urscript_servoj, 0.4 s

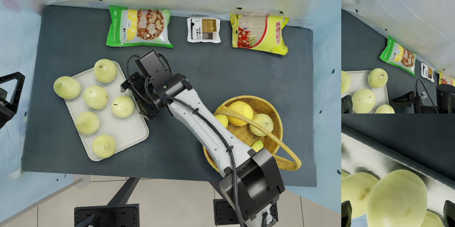R joints 33 129 100 -39 -32 87, 380 124 63, -3 62 -79, -74 -54 -40, 89. L joints 30 81 87 -50 39 -15, 368 316 332, 80 -27 -53, 13 -79 60, 92. Camera 268 24 711, 10 -3 -99, -5 -100 2
servoj([0.5762, 2.2514, 1.7540, -0.6889, -0.5627, 1.5099]) # right
rq_move(23) # right
servoj([0.5152, 1.4097, 1.5220, -0.8679, 0.6834, -0.2540]) # left
rq_move(16) # left

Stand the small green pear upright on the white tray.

servoj([0.4758, 2.1857, 1.8392, -0.8840, -0.5067, 1.4419]) # right
rq_move(21) # right
rq_move(13) # left
